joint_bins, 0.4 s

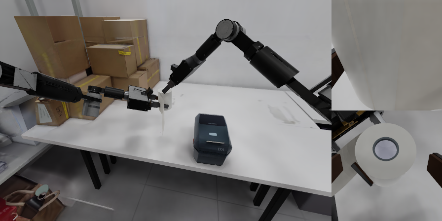R joints 6 91 36 -45 78 81 -17, 748 -16 270, 32 56 -77, 87 -50 0, 73. L joints -34 92 75 -73 -80 -55 -56, 760 10 189, 20 -93 -31, -98 -21 0, 62. Torso joints 372. Base. Camera 124 0 534, 85 0 -52, 0 -100 0

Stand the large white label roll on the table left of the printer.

130 126 129 126 129 130 129 255 128 128 128 128 128 128 128 184 128 128 128 128
